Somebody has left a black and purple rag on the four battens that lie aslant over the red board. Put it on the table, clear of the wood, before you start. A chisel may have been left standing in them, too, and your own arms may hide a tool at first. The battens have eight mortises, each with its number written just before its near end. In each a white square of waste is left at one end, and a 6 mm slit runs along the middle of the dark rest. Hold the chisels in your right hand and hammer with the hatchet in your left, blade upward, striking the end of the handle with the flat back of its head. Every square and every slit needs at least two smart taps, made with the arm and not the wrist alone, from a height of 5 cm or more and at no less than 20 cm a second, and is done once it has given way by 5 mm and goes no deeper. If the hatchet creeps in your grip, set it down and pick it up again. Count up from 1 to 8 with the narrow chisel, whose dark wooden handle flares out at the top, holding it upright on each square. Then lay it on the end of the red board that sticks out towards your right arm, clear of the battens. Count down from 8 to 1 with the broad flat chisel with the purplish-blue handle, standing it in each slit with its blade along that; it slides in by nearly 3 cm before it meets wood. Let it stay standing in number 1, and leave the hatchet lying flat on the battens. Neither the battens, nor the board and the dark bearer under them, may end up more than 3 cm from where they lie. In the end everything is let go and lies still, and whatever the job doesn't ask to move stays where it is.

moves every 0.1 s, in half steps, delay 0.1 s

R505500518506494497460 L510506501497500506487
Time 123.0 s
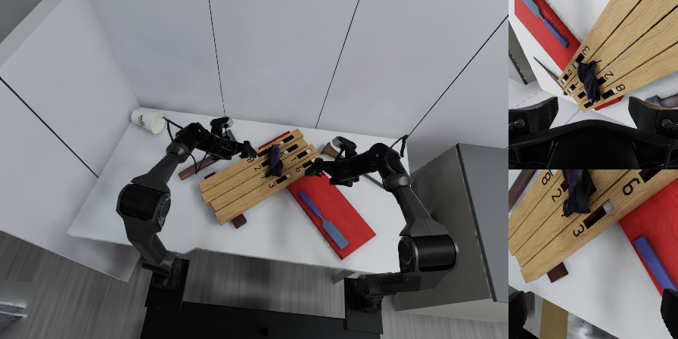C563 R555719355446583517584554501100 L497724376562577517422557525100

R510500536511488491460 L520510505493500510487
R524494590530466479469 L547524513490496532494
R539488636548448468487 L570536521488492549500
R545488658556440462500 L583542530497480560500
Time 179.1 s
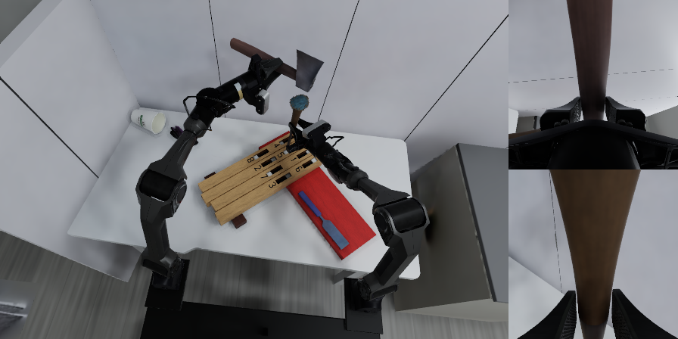C563 R537709401445511583583496555026 L522660411582494557499400491034

hold
hold
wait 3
R499512501
R496522504497500500490
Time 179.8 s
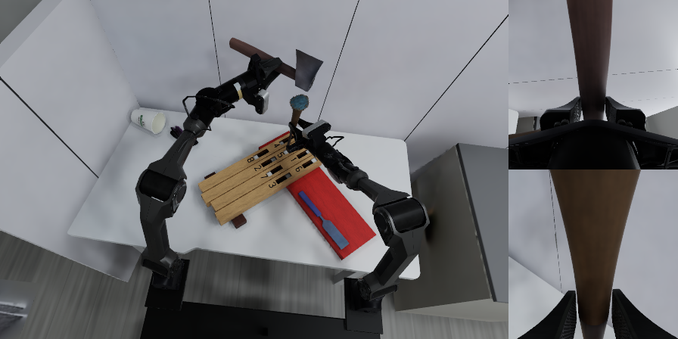C563 R537709401445511583583497555026 L522659411582494557499400491034

R496526507496500499490 L501500499
R499526507 L501500499
R499518507496500499490 L500500500499498499490
R499512507 L500498500
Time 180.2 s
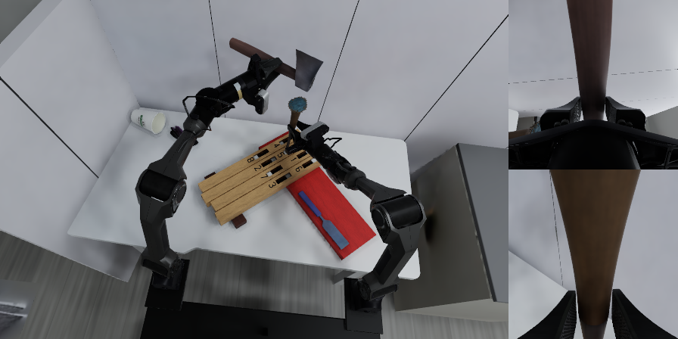C563 R536713402445514582583498556026 L522659411582494557499400491034

R500504506 L503552506486500503490
R499502504 L506604511475500510490
R499502504 L508664515462500514490
R499502504 L509700519456500519490
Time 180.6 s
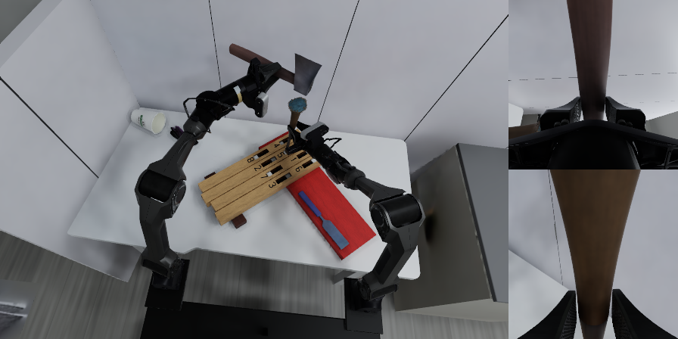C563 R536714402445514582583498556026 L522667411582499557501400498034

R499504504 L508594512479500508490
R499506504 L503472500507500498490
L499384489532502494490
L498332482543502491490
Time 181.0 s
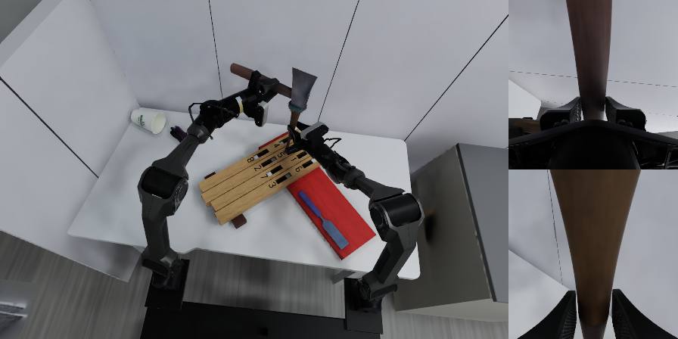C563 R536715402445514582583499555026 L522680413581508558504401509034

L502418486521504495490
L505528491494504503490
L510648507467504513490
L515728522451502521490
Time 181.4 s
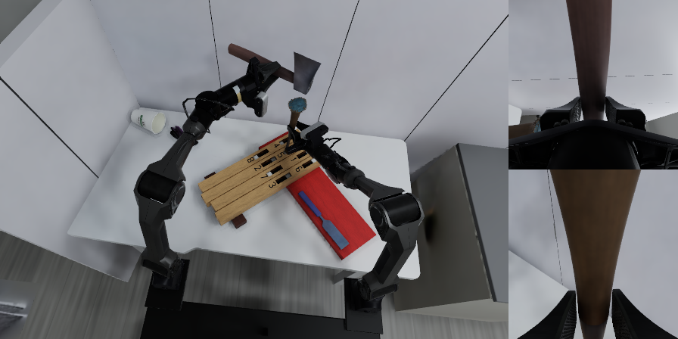C563 R536715402445514582583499556026 L521666411581499558500400498034

R500504500499500499490 L512618514475502512490
R499504501 L504476498507502501490
L499376486538502497490
L499324480548502489490
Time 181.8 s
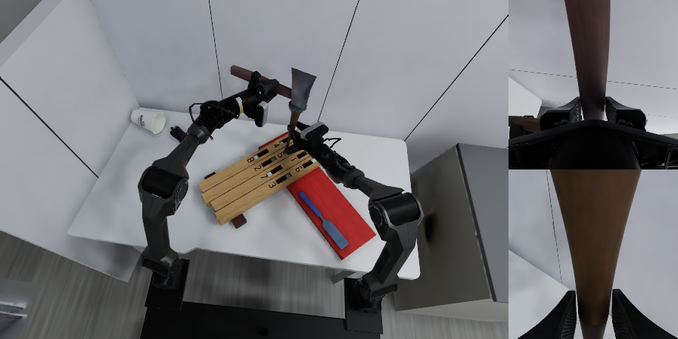C563 R536715403445514583583499555026 L522681413581509558504401511034

L502410483524504495490
L505522491494504503490
L512644505468504514490
L516726520451504521490
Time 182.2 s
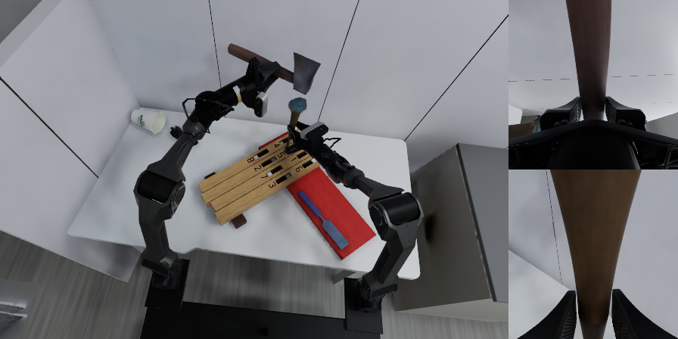C563 R536715403445514583583499555026 L521665411581499558500400497034

R501496499 L512620514474502511490
R501490496 L507478498506502500490
R501490496 L502402489531504499490
R501490496 L502376483535504494490
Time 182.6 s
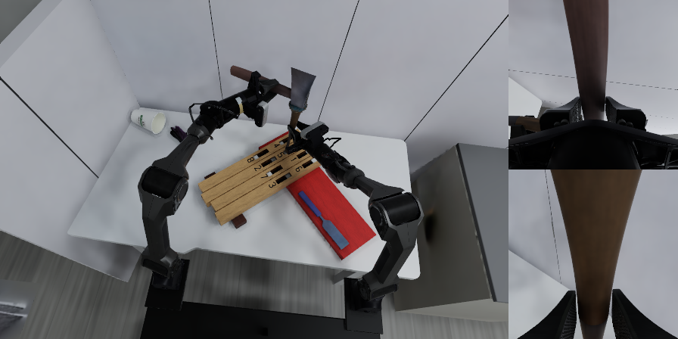C563 R537715403446515583583499555026 L522681413581510558504401511034

R500490497 L503400481525504493490
R500490497 L504442484514504497490
R500490497 L507480490506504500490
R500490497 L508502497
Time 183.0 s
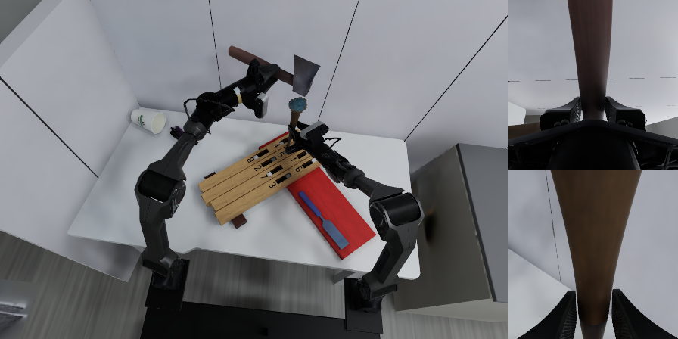C563 R537715403446515583583498555026 L521666412581499559501400498034

R500492497 L508506497
R500494497 L508506497
L508504497
L508504497
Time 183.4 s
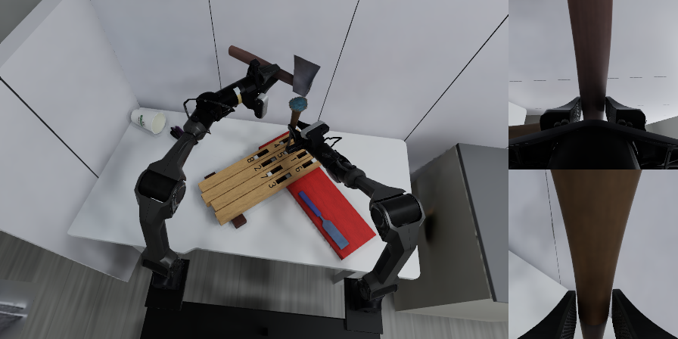C563 R537714403446515583583498555026 L521666411581499559501400497034

L504500498
L503498500
hold
hold
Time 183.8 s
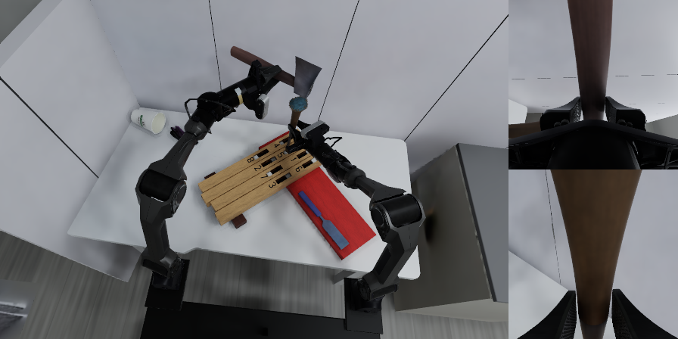C563 R537714403446515583583498555026 L522667411582500557501400498034

hold
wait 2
R500486494504500501490 L497472497506500497490
R501470490507500501490 L497444494514500494490
R502452483511500502490 L497444494514500494490
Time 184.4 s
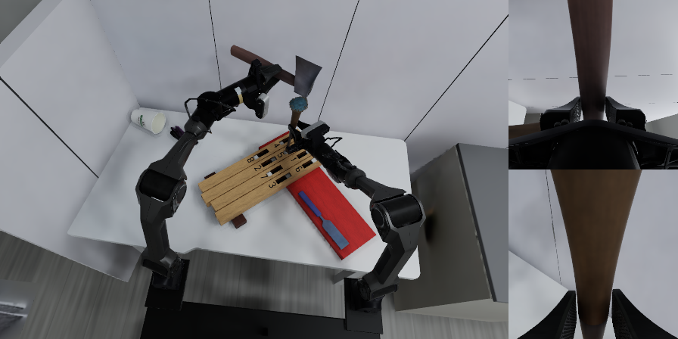C563 R537713402446514583583498555026 L522665411582499557501400496034

R502438480513500504490 L497456494510500495490
R520454481510502504490 L517474491506502497490
R540474483507506501490 L536484487
R570492477503512500490 L568490479500506497490
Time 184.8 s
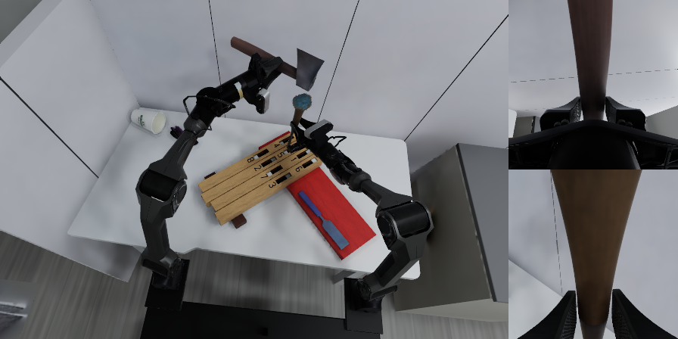C563 R538705399445509583583496555026 L523658410582493556498400491034

R594502472501516499490 L588498475499508499490
R602512471501518499490 L598508476496508499490
R602518474500518497490 L598516479494506500490
R581524482500514497490 L576518485
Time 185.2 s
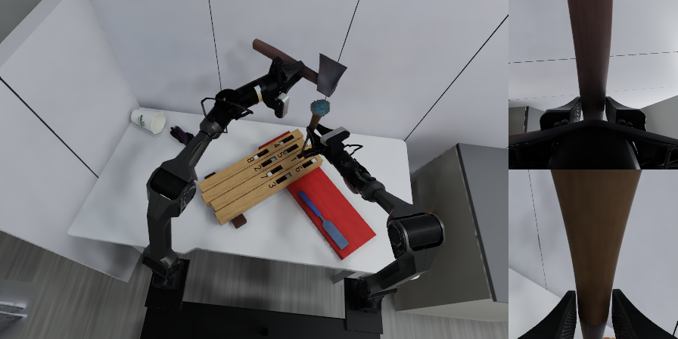C563 R553706394453510588588497547026 L539657404586492550496400492034

R562526489497512497490 L555516493496498502490
R534516496499506499490 L522508506497494500490
R517506499 L498498514500492500490
R507498501 L488492516500490500490
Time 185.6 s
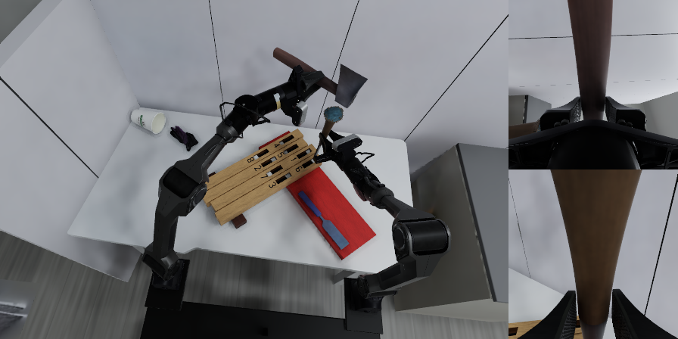C563 R562710391459513590591497542026 L550661401589494546496400495034

R504496501 L485490516500490500490
R504498501 L487490515503492500490
R506498503 L488492513503492500490
R504500501 L488494510503494500490
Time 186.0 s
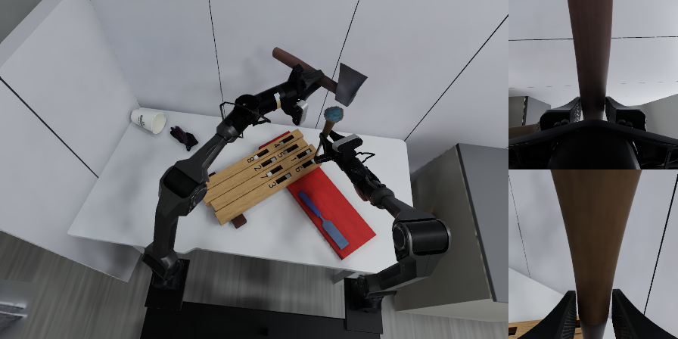C563 R562710391458512590590496542026 L550661401588494547496400495034

R503500503 L490496508
L493494505
L497496500
L500496497
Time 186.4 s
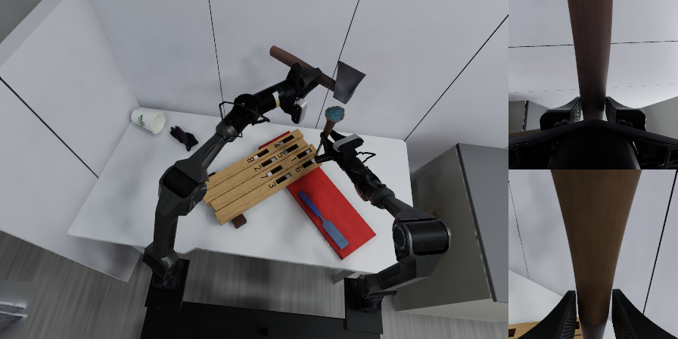C563 R562709391459511590591496542026 L549660403587494549496400494034

L501496496
L501496496
L501498496
L501498496
L501498496
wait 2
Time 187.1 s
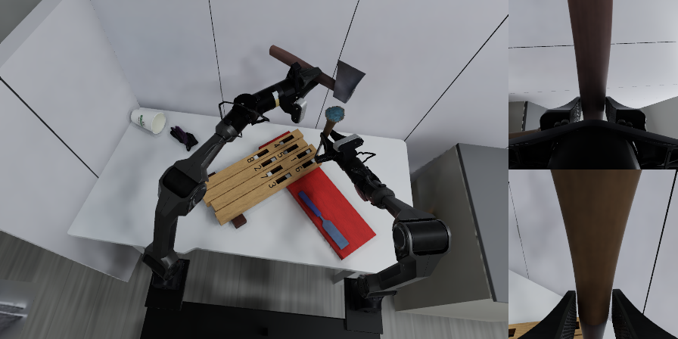C563 R562709391459511590591496542026 L548660403587493549496400494034

L503504500
hold
R502508504499502499490
R503518508497502500490
R502522510494502500490
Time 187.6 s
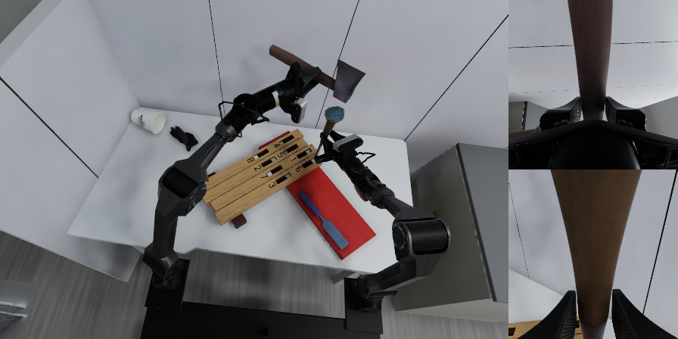C563 R562710392459512590591496542026 L548660403587493549496400494033

R502520510 L501504501
R500514508 L501504501499498501490
R502510507497502500490
R500504506 L505554507488498508490
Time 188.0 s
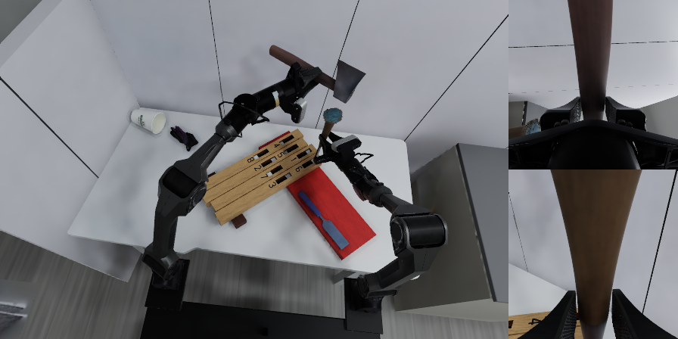C563 R562714393459515590591497542026 L549660403587493549496400494033

R500504503 L506602511478498515490
R501504501 L506658517470498521490
R501504501 L508692521463498526490
R501506501 L502586513485498511490
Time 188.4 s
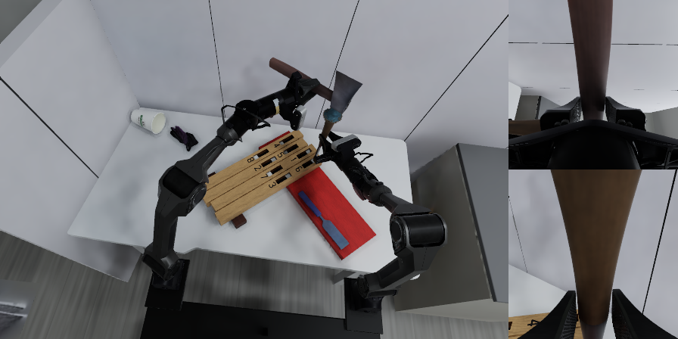C563 R562714393459515590591497542026 L549675403587505549503400505033

R500508503 L496468502507500495490
L493386493529500489490
R499504501 L491336486537500480490
L492420490517500491490
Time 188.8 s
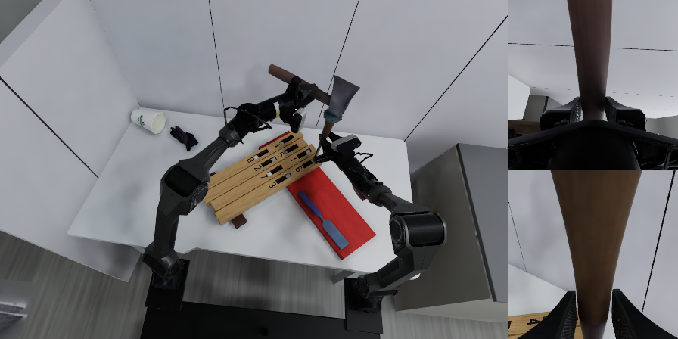C563 R563715394459515590591498541026 L549675405586504551502400505034

L497526497495500506490
L505638510474502520490
L514716521462502530490
R500504500 L508614512482502516490
